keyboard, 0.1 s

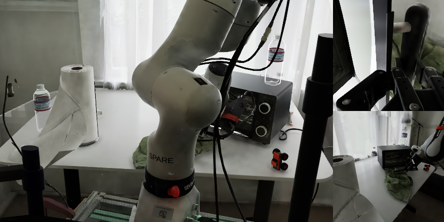R 135 599 1252, -7 85 53, -49 43 -76, 23. Camera 679, 0 38 92, 100 0 0

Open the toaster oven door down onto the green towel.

> d1 z6
